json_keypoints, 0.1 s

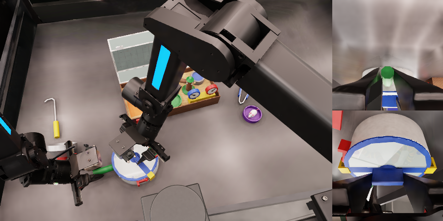R 262 71 64, -28 47 -84, -87 -49 1, 46. L 251 180 30, 5 -64 -77, 100 9 -1, 17. Camera 32 38 713, 47 -11 -88, -24 -97 0
{"right": {"points": [295.3, 14.2, 164.0, 290.8, 87.3, 63.4, 233.5, 54.7, 63.9]}, "left": {"points": [245.1, 256.4, 121.8, 269.1, 181.3, 29.5, 232.3, 178.0, 30.0]}}

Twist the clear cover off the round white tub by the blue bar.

{"right": {"points": [303.3, 19.3, 164.1, 268.4, 75.8, 63.6, 252.9, 62.9, 63.8]}, "left": {"points": [245.8, 256.4, 121.9, 261.6, 180.4, 29.9, 241.7, 178.6, 30.2]}}
